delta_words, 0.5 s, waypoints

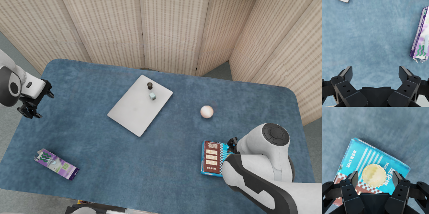R 308 814 152, 1 100 -1, 32 -2 -95, 63. L -470 695 341, 0 100 0, -29 0 -96, 85. Camera 897, 0 90 44, 100 0 0

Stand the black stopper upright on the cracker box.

R left 79 up 45 away 89 tipaway 1 ccw 7 tipleft 1 close 1 L right 0 open 1
